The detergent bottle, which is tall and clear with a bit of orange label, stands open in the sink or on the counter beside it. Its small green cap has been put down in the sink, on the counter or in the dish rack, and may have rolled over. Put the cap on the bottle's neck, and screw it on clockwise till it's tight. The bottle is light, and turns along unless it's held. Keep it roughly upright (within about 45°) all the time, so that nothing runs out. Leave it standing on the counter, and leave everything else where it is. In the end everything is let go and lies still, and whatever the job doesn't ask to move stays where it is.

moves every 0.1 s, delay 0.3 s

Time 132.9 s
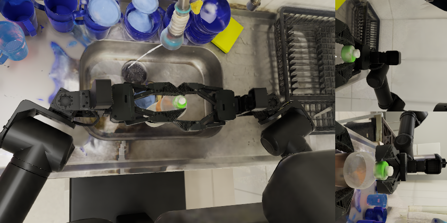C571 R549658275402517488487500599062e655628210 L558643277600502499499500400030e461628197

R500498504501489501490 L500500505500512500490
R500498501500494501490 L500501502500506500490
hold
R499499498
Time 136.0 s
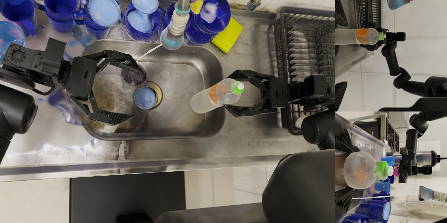C571 R591653288402518504504498600062e667618205 L537639278598505482482499402095e452623206

R570502515499514499490e499498492
R556506512500511499490e496504497
R542510510500509500490 Le495496502
R521515505500505500490 Le495496502
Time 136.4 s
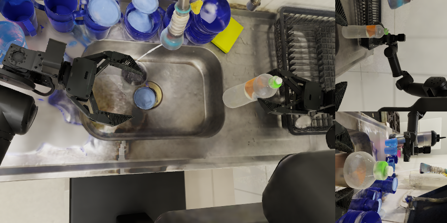C571 R619654294404520522522499598062e669615201 L537639278598505482482499402095e452623206

R507517503
R499514500
R499509500
R499503500
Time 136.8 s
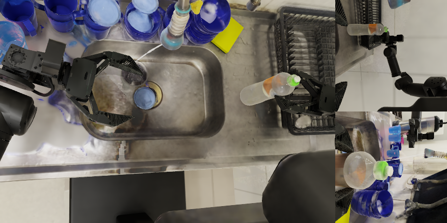C571 R630659297407520530530498595062e667616201 L537639277598505482482499402095e451622206

hold
hold
hold
hold
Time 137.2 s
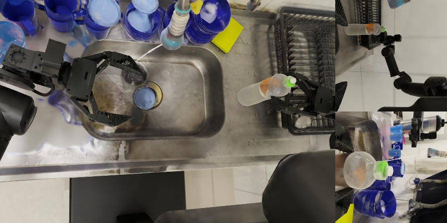C571 R629661297407520530530498595062e666618203 L537639277598505482482499402095e451622207

R499502499499500500522
R498502500499500500522
R501502499499500500532
R504500499500500500522
R511497496500500500512
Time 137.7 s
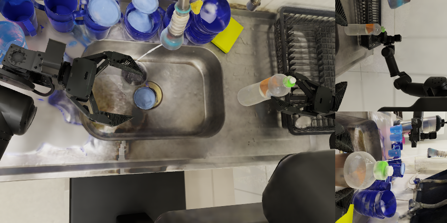C571 R629661297407520530530499595073e666618202 L537639277598505482482499402095e451622207

R518494495500500500505
R531490491
R541486488
R535488490
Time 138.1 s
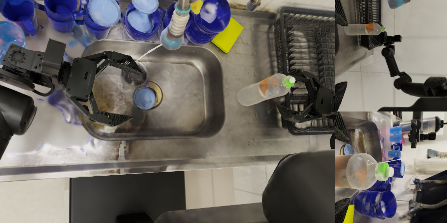C571 R632660296406520529530499595095e667617202 L537639277598505482482499402095e451622207

R523493494
R510497497e508491500
R505499499e507492501
R502502498
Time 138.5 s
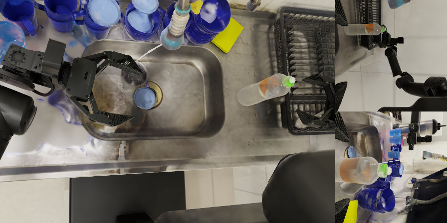C571 R644656292406520529530499595095e670614202 L537639277598505482482499402095e451622207

R501502499
hold
hold
hold
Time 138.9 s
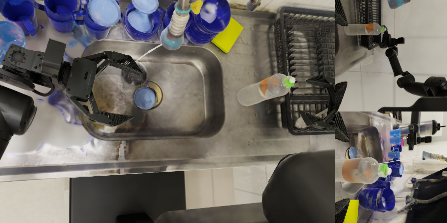C571 R645655292407520529530499595095e672612202 L537639277598505482482499402095e451622207

hold
hold
hold
hold
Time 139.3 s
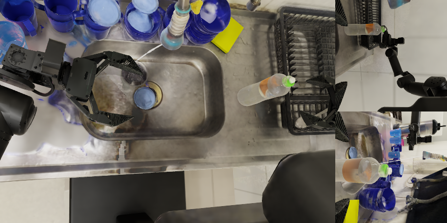C571 R645656292407520530530499595095e672612202 L537639277598505482482499402095e451622207

hold
hold
hold
hold
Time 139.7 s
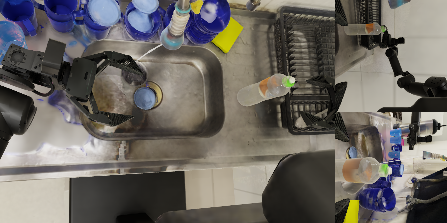C571 R645656292407520530530499595095e672612202 L537639277598505482482499402095e451622207

hold
hold
hold
hold
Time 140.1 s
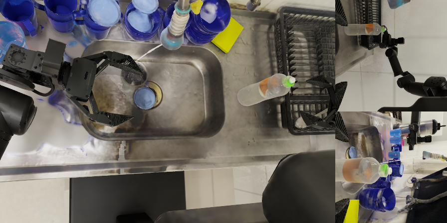C571 R645656292407520530530499595095e672612202 L537639277598505482482499402095e451622207

done
